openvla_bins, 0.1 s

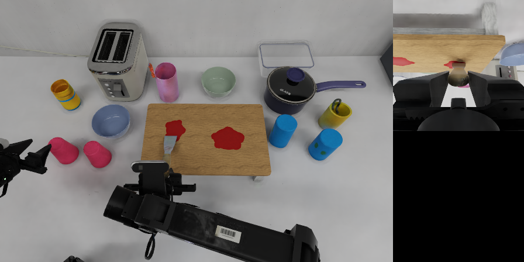R -85 109 655, 3 -37 93, -100 -1 3, 28. L -425 39 658, 24 -51 83, -96 -22 14, 55. Camera 789, -1 -47 -88

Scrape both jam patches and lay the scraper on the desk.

128 125 130 128 128 128 0 128 128 128 128 128 128 162
